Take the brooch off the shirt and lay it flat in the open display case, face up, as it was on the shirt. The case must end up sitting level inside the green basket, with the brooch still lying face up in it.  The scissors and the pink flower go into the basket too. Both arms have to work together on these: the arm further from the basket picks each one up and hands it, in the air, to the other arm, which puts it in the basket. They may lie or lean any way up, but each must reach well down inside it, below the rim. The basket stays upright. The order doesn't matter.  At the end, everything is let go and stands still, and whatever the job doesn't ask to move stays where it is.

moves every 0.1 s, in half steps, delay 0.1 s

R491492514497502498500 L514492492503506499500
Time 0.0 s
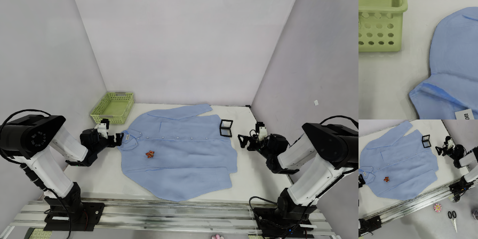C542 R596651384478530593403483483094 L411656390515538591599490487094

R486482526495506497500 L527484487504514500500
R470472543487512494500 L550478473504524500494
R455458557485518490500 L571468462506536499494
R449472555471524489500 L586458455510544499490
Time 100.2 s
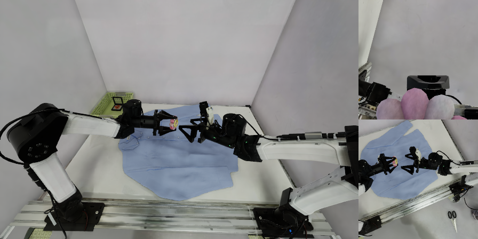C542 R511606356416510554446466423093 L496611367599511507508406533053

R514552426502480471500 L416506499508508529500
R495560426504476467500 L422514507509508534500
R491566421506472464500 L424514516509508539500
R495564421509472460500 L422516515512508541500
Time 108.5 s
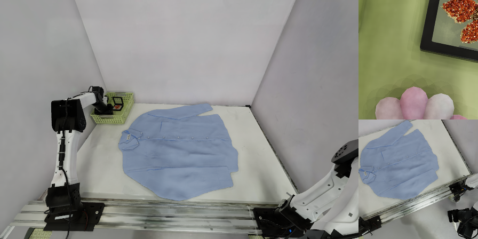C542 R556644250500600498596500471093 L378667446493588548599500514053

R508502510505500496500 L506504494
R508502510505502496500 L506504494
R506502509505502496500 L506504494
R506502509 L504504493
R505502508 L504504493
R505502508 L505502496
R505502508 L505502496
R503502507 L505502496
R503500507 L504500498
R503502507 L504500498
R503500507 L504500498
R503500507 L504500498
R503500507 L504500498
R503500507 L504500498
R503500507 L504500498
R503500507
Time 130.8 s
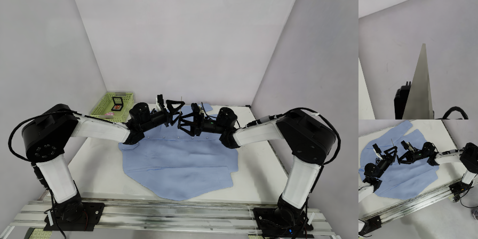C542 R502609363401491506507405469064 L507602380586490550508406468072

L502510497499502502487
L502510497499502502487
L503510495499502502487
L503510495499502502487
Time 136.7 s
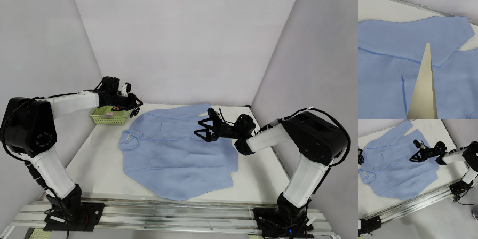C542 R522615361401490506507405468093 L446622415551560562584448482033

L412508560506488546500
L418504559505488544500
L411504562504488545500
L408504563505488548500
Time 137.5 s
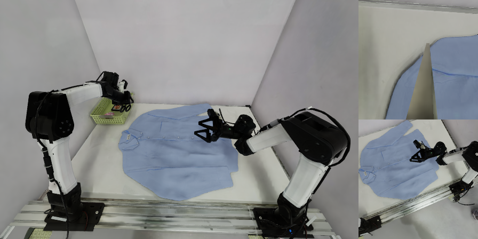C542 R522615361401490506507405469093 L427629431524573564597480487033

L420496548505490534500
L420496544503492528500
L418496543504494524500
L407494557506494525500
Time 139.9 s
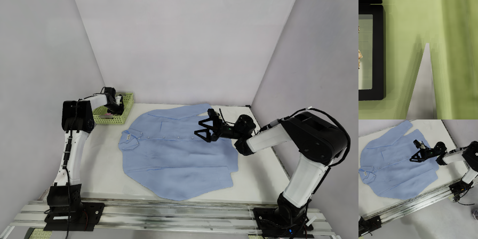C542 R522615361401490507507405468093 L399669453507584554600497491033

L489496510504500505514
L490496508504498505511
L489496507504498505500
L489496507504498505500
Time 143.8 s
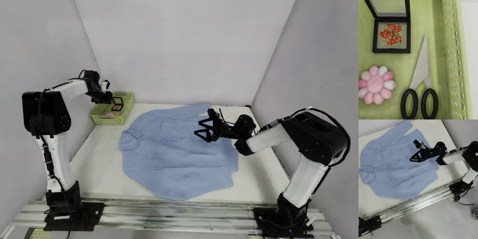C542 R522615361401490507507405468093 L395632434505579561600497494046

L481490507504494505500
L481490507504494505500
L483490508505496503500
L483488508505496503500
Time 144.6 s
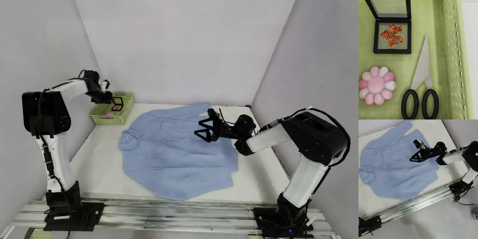C542 R522615361401490507507405468093 L395632434505579562600498495046

L484490506502496504500
L484490506502496504500
L484490506504496505500
L484488506504496505500
L486488508505496503500
L489488507503496502500
L489488507503496502500
L489488507505496503500
L489488507505496503500
L489488507505496503500
done
